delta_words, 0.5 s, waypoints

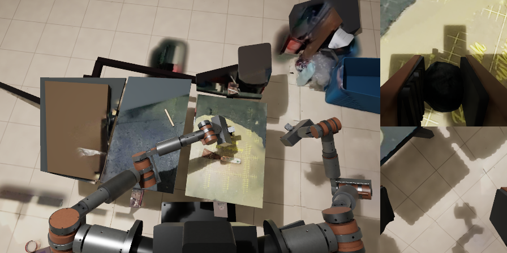R 487 1227 377, 0 96 27, 76 -17 62, 72. L 199 1292 396, 52 85 11, 21 0 -98, 22. Camera 1346, -1 95 32, 100 1 0

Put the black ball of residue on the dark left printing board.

R right 0 L left 187 down 8 away 45 tipnear 6 ccw 4 tipright 4 close 22
